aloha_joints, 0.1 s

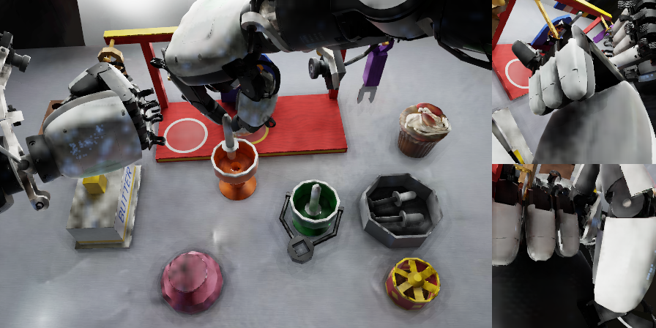R joints -13 -88 82 -138 21 62, 472 56 131, -41 28 -87, -57 -82 0, 6, tips 44 88 65, 45 56 70, 27 74 5, 40 74 -9, 51 73 -27. L joints 55 -67 90 38 -61 114, 546 206 114, 69 0 -73, 4 -100 4, 30, tips 35 -101 69, 35 -45 71, 12 -75 5, 24 -76 -10, 38 -78 -26. Camera 168 25 491, 56 3 -82, -2 -100 -5
[0.966, -1.173, 1.563, 0.667, -1.058, 1.984, 0.31, 0.035, -0.101, 0.069, 0.035, -0.045, 0.071, 0.012, -0.075, 0.005, 0.024, -0.076, -0.010, 0.038, -0.078, -0.026, -0.229, -1.538, 1.434, -2.411, 0.368, 1.080, 0.06, 0.044, 0.088, 0.065, 0.045, 0.056, 0.070, 0.027, 0.074, 0.005, 0.040, 0.074, -0.009, 0.051, 0.073, -0.027]

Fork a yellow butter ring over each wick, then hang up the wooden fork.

[0.963, -1.216, 1.640, 0.702, -1.061, 1.978, 0.38, 0.035, -0.100, 0.069, 0.035, -0.045, 0.071, 0.012, -0.075, 0.005, 0.024, -0.076, -0.010, 0.038, -0.077, -0.026, -0.261, -1.548, 1.444, -2.364, 0.346, 1.028, 0.00, 0.044, 0.089, 0.065, 0.045, 0.056, 0.070, 0.027, 0.074, 0.005, 0.040, 0.074, -0.009, 0.051, 0.073, -0.027]
